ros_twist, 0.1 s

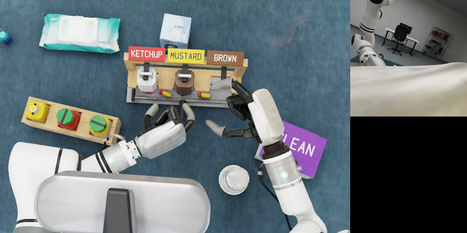R 382 -44 294, 4 100 7, 92 -7 38, 60, tips -21 87 129, -33 142 146, -32 81 87, -42 81 67, -56 83 55. L 405 45 153, 80 -5 -60, 4 -99 14, 57, tips -2 87 129, 12 140 147, 18 80 84, 35 78 77, 50 82 63. Camera 205 21 1124, 18 1 -98, 5 -100 0

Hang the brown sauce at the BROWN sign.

right_twist: {linear: {x: 0.000, y: 0.000, z: 0.000}, angular: {x: 0.00, y: 0.00, z: 0.00}}
right_gripper: {position: 0.064}
right_thumb: {thumb_x: 0.000, thumb_y: 0.000, thumb_z: 0.000}
right_index: {index_x: 0.000, index_y: 0.000, index_z: 0.000}
right_middle: {middle_x: 0.000, middle_y: 0.000, middle_z: 0.000}
right_ring: {ring_x: 0.000, ring_y: 0.000, ring_z: 0.000}
right_little: {little_x: 0.000, little_y: 0.000, little_z: 0.000}
left_twist: {linear: {x: 0.067, y: -0.063, z: -0.001}, angular: {x: 0.37, y: -0.61, z: -0.05}}
left_gripper: {position: 0.064}
left_thumb: {thumb_x: 0.000, thumb_y: 0.000, thumb_z: 0.000}
left_index: {index_x: 0.000, index_y: 0.000, index_z: 0.000}
left_middle: {middle_x: 0.000, middle_y: 0.000, middle_z: 0.000}
left_ring: {ring_x: 0.000, ring_y: 0.000, ring_z: 0.000}
left_little: {little_x: 0.000, little_y: 0.000, little_z: 0.000}
